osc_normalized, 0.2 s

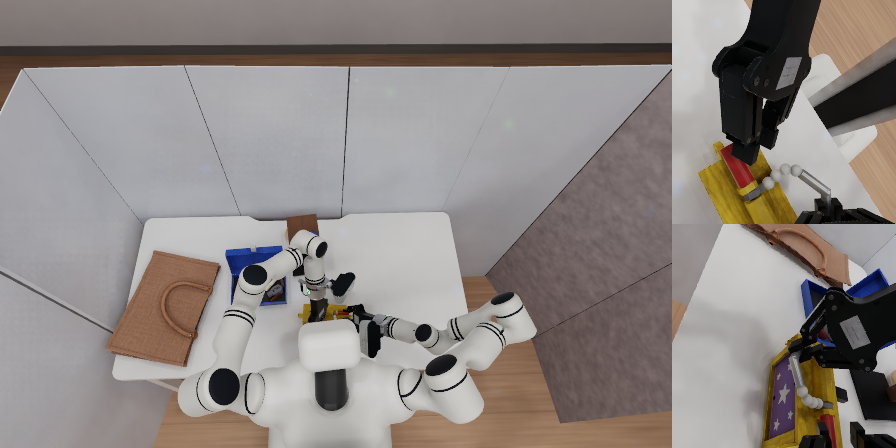R 265 -58 129, 42 61 -68, 84 2 54, 23. L 240 31 114, -42 -4 -91, -80 50 34, 8. Camera -106 12 1395, 49 -3 -87, -3 -100 2

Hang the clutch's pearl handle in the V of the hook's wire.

[-0.040, 0.020, -0.019, 0.032, -0.217, 0.055, 0.23, 0.000, 0.000, 0.000, 0.000, 0.000, 0.000, 1.00]
